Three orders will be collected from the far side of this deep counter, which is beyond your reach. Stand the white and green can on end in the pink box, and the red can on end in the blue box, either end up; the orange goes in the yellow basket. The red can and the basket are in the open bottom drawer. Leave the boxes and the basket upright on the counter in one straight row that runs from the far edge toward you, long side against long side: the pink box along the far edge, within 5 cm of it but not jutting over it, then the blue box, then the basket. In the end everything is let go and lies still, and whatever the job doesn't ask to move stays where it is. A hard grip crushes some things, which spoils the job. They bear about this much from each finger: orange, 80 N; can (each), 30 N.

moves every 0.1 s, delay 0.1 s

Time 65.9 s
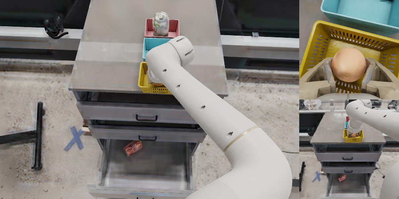C559 R509688382491591540402499481052e537618263

R502503500
hold
hold
hold
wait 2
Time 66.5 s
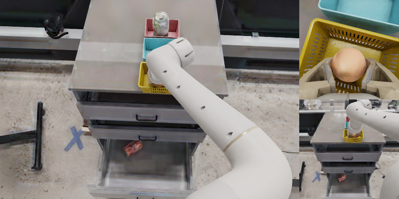C559 R509689382492591540402499481052e537618264

hold
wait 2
R500501500500500500525
R500501500500500500525
R500501500500500500520
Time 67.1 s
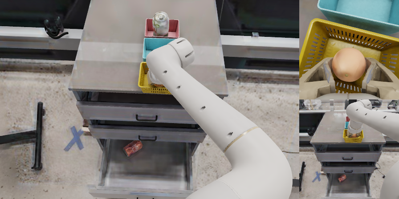C559 R509689382492591540402499481064e537618263

hold
R501492496
R502483493
R501469487
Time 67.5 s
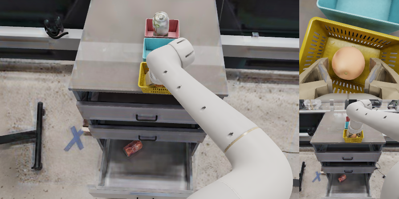C559 R509689381492592539402499482075e537618263

R499460482
R493457466502498499508
R488459453502496498508
R482471444502493496518
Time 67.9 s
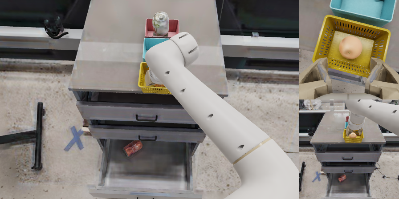C559 R509675370493592539402501481080e540615253

R479481442502492495514
R477500448502491494518
R478514456502490494512
R477535465501487491512
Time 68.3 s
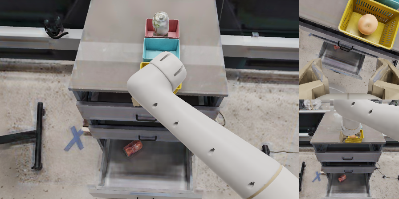C559 R501672350496592540405509471103e545613239

R477547471502485489507
R478556478501483487500
R480558483501483487500
R480561488500483486500
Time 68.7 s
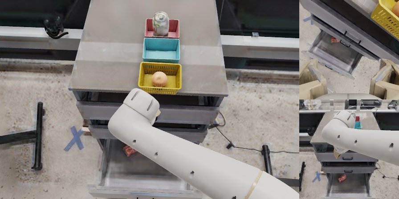C559 R492691340502591542416524452112e545612237

R481564490499483486500
R481565493499482486500
R483565494499483486500
R483566495498483486500
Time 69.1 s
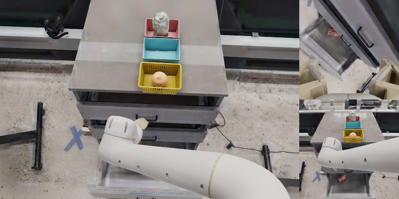C559 R485716337510589544436539434112e538613248

R482566496497483486500
R483567497496483486500
R483567497496483485500
R484567498496483485500
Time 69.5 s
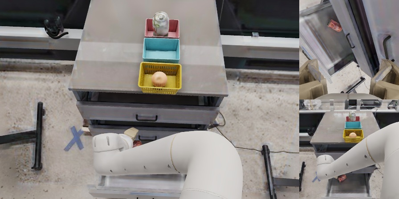C559 R479742337517588544461547421112e524617268

R483567498496483485500e449531558
R485568498495484485500e447537557
R485569498494485486500
R485567501495484485500
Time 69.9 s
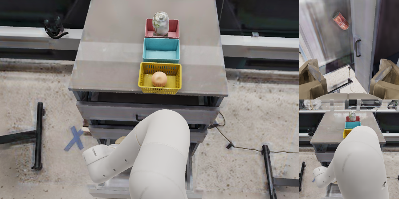C559 R473767338524586544491548413112e504629290

R484567502495484485500
R484567504494485485500
R485567505494485485500
R486566508494485485500e446561527
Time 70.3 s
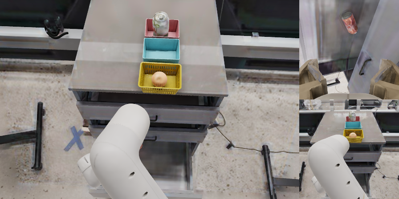C559 R467793340531584544520540410112e481648307

R486566510494486485500e450563522
R488564516494488488500
R487563522495489489500
R490560530496492491500
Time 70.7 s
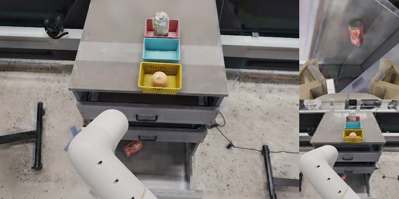C559 R462818347538582544543526414112e462671316

R490559533497493492500
R497551532499496495500
R500546528499497497500e493549507
R505534521e501536506
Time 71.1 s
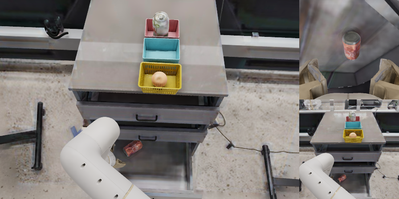C559 R459840359541580544553519417112e452692319

R508525514
R506512507
R502503503
R500499502
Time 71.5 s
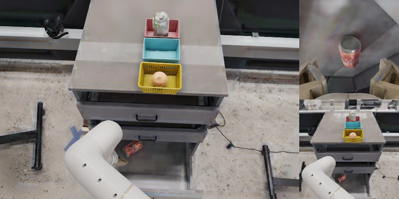C559 R461848364541580544553518417112e452702320

R500499502
R500499502
R500499502
R499499502
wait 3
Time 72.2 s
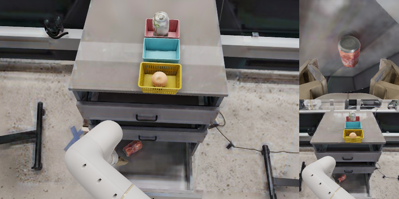C559 R461848364541580544554518417112e452702320

hold
R504508505
R508517509
R516527513
R519532515
R519530514
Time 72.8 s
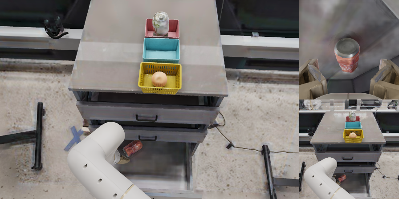C559 R464855369541580544554518418112e453708321

R516526511
R512519508500500499491
R511516506500500499491
R508513505500500499482
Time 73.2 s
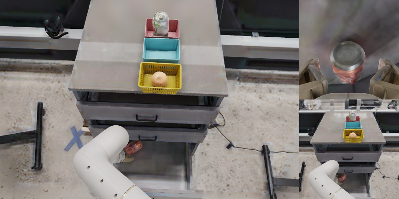C559 R469864373541580544554518418107e455718322

R507511504500500500482
R505506501500500500482e506506502
R504502500500501500482
R501502498499501500482
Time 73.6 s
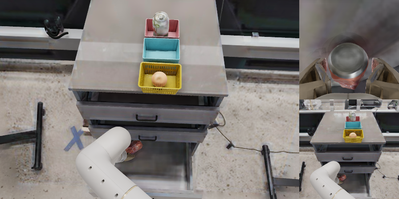C559 R471867375541579545554518418081e457721322

R500501499499500500482
R500501499500500500482
R501501498500500500482
R501501498500500500491
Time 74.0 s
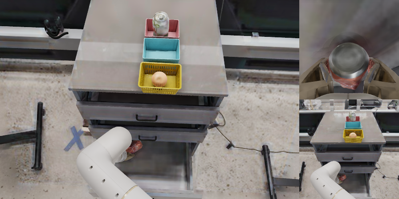C559 R471867375541580544553518417069e457721323

R501501498500500499491
R497494494500500499491
R493487491
R484474487
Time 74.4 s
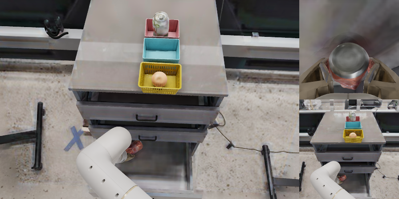C559 R471866373542579544553517417068e457720322

R480466485
R480470487
R484476490
R491487495
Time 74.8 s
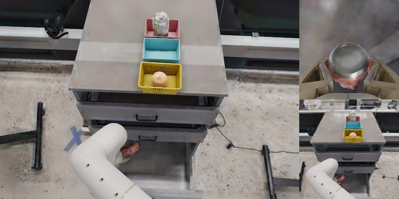C559 R466857368542579544553517417068e454710322

R495494500
R498498501
R498498501
R498498501
R498498501
R499499500
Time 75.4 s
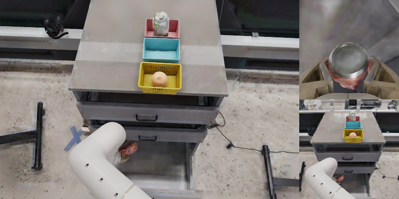C559 R464854367542579544554518417068e454707321

R499499500
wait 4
R498493494
R496487487
R493475476
R491465469500500501490
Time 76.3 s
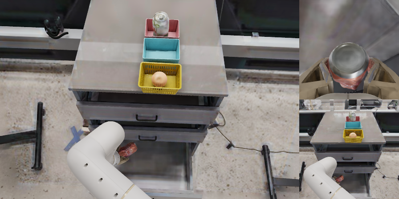C559 R463850363542579544553518417068e453703321

R492454465501501503490
R495447464502502504490
R502442468504504506490
R508440472505505507490e535446495
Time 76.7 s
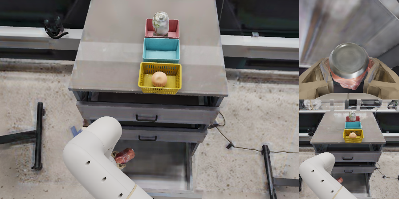C559 R461831348541579545550522416068e456685318

R512437480506506508490e544445494
R512436485507507509490
R512434491508508511490
R511434494508509512490
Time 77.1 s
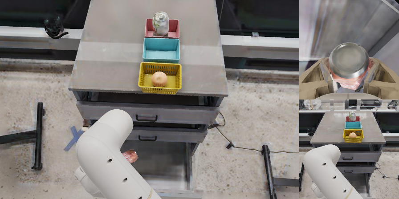C559 R465810340538579548541532415068e468666315

R513433497509510513490
R512433498509510514490e563450472
R512433499509510514490e566453466
R513433500509511515490
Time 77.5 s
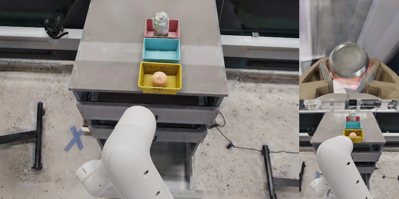C559 R470781337530579554520550416068e492643303

R513433500509511515490
R513432501508511515490
R513432502508510515490
R514432503508510515490
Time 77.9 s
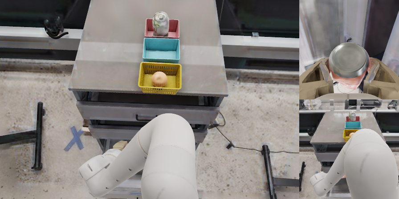C559 R475755336523578559496561421068e514627284

R514432502508511516490
R513431502507511516490
R513431502507510516490
R513431503507510516490
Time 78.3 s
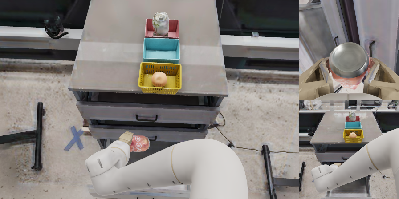C559 R480729336515576563472565429068e531616258

R514431504507510516490
R514431506506510516490
R515432508506510517490
R515432510505510517490
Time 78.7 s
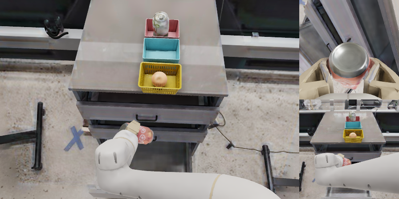C559 R484703337508573568449561440068e542612234

R517433512505510517490
R516433515505510517490
R518436520504510517490
R517438523503509517490
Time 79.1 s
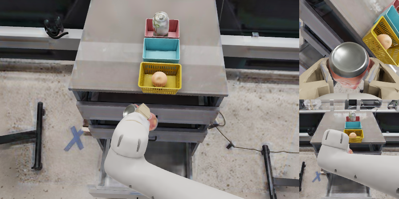C559 R490677342500570572428550452068e546612220

R518442530503509517490
R518445536503509517490
R518458546502509517490
R517466553501508517490
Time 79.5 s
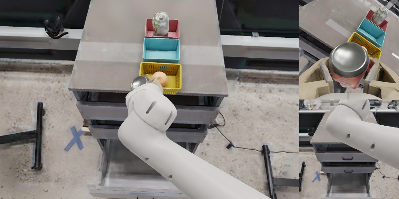C559 R496654354493565576413533464068e548612221

R515481561500507516490
R513491566501506515490
R512504567500506513490
R512508567499505511490
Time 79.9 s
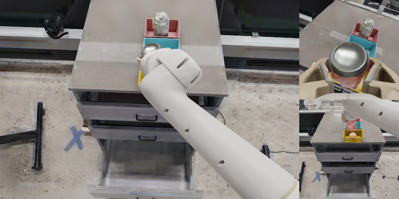C559 R503645378486561578405513473068e547614237

R510514568499504509490
R511518568499503507490e494522560
R509528559499502504490e496524554
R512536552499502503490
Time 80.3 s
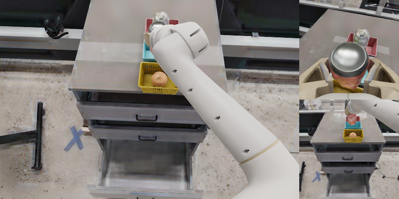C559 R507649403483559579403501477068e545619258

R508539532
R506540516
R505535504
R503530501
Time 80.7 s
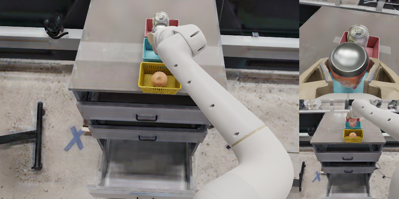C559 R510663415482559579402499479068e544625268

R502522500
R502519500
R502515501
R502513501
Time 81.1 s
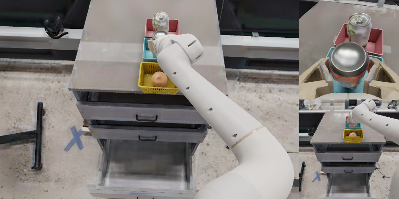C559 R510671415482559579402500479068e545625269

R502508500
R502504500
R502502501
R502502501
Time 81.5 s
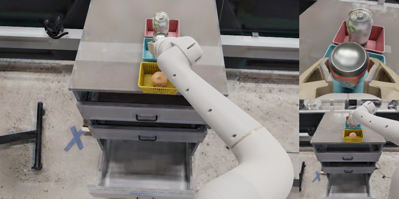C559 R510673415482559579402499479068e545626269

R502502500
R502502500
R502502501
R501502501
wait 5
R500501500500500500531
R500502500500500500531
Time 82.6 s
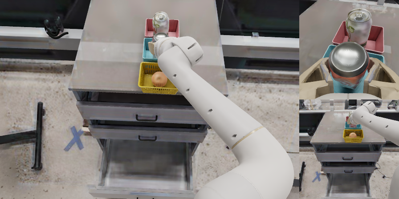C559 R510673415482559579402499479072e545626269

R500499499500500500521
R500496499
R502491492
R503485485
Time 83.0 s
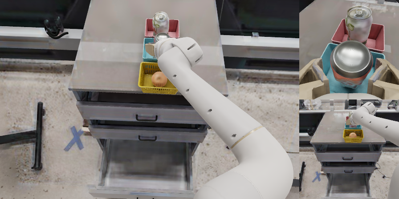C559 R511674414483559579402499479097e546626268

R507477473
R508472465
R508469460504492487500
R506471458506484475500
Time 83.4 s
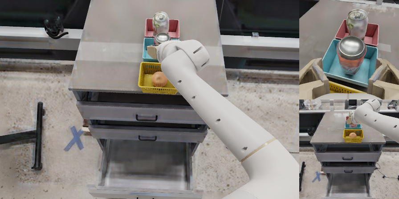C559 R513666404483560578403503476097e548622258

R503478464506480471500
R502483471507480470500
R499488475506480470500
R498489476505479469500
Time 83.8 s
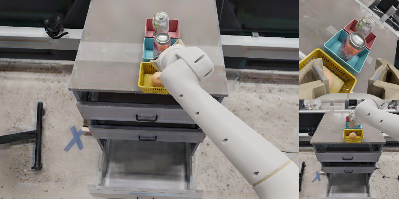C559 R514659390486560578424544453097e549617245

R497491476505479469495
R497493475505479469495
R497497475505479469494
R497500475505479469500
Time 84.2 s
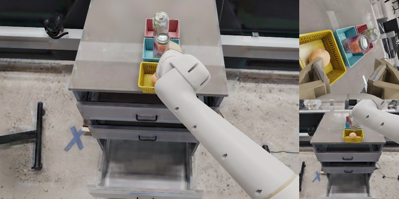C559 R512657381490562578470573439093e549615237

R497504475504479469500
R497505476503479470500
R498508478502479470500
R498510479503479469500
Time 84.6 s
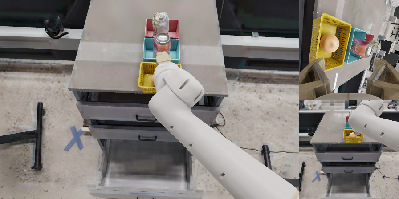C559 R511660372494563578525576440090e549613229

R498512479502479469495
R497513480502478469495
R497514482502478469500
R496516482501478470500
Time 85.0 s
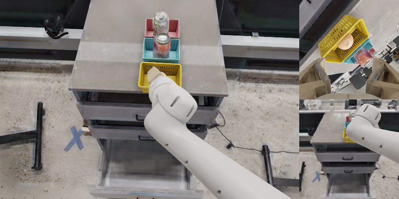C559 R511666364499563577573554457086e548613224

R495517483500478470500
R495519484500478470500
R495522489500482476500
R495525493500486482500
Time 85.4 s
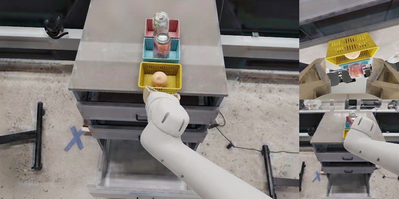C559 R510674358503564577597516484086e548612221

R496521503500491489500
R496517510500495494500
R497510508499498497500
R498505503
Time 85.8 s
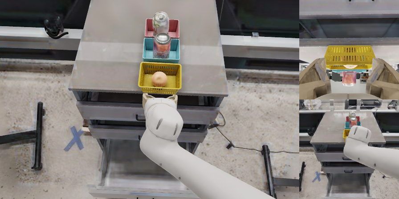C559 R509681359504564577600501495086e548612223

hold
hold
hold
hold
hold
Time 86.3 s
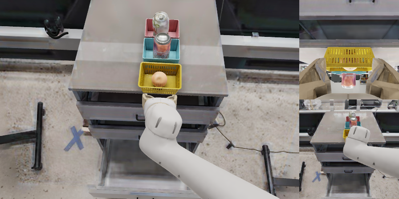C559 R509682359504564576600500495086e548612225

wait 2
R500503505
R500507510
R500509513
R499508514
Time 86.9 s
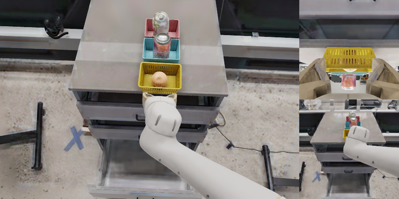C559 R509683362504564576600500495086e548613227

R499506515
R499505515
R499503515
R499502516
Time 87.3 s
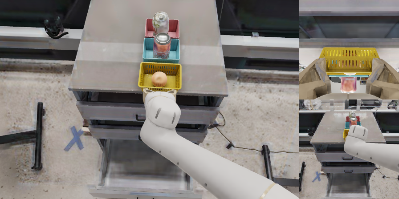C559 R510685368504564576600500495086e547614234

R499501519
R500501521
R500501524
R500500526
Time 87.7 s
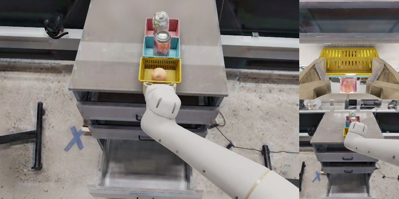C559 R510685375504564576600500495086e547615241

R500501530
R500501533
R500502535
R499502535
